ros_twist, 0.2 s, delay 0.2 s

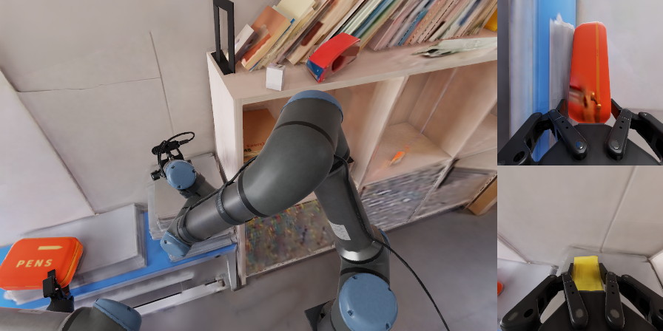R 644 62 291, 78 13 -61, 17 -99 0, 54. L 468 506 69, 97 21 -8, 8 2 100, 87. Camera -116 11 993, 68 -23 -70, -32 -95 0

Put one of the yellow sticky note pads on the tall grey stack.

right_twist: {linear: {x: 0.024, y: 0.005, z: -0.049}, angular: {x: 0.00, y: 0.00, z: 0.00}}
right_gripper: {position: 0.041}
left_twist: {linear: {x: 0.000, y: 0.000, z: 0.000}, angular: {x: 0.00, y: 0.00, z: 0.00}}
left_gripper: {position: 0.088}
